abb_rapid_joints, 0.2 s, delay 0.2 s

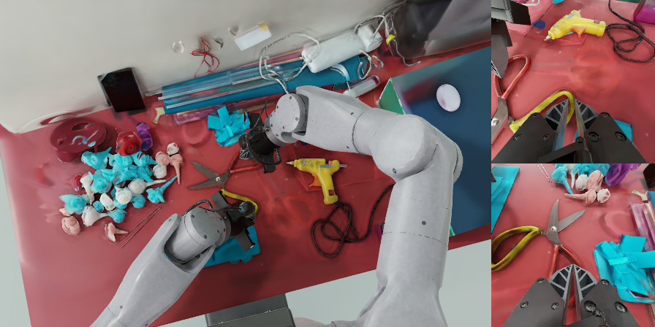R joints -5 -63 -48 -69 63 -5 34, 427 -72 14, -2 53 -85, 100 3 0, 0. L joints 84 -64 -41 -106 5 51 -33, 286 -58 11, 19 -54 -82, -94 -33 -1, 10. Camera 111 -6 1274, 23 -5 -97, -23 -97 0
T_ROB_R: MoveAbsJ [-5.4,-62.6,-48.3,-69.0,62.9,-5.1,33.9], vmax, fine, tool0;
T_ROB_R: g_MoveTo 0.0;
T_ROB_L: MoveAbsJ [83.9,-64.1,-41.4,-106.4,5.2,50.5,-33.0], vmax, fine, tool0;
T_ROB_L: g_MoveTo 9.8;

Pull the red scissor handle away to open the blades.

T_ROB_R: MoveAbsJ [-5.6,-63.3,-48.0,-67.8,63.3,-5.1,34.5], vmax, fine, tool0;
T_ROB_L: g_MoveTo 0.0;
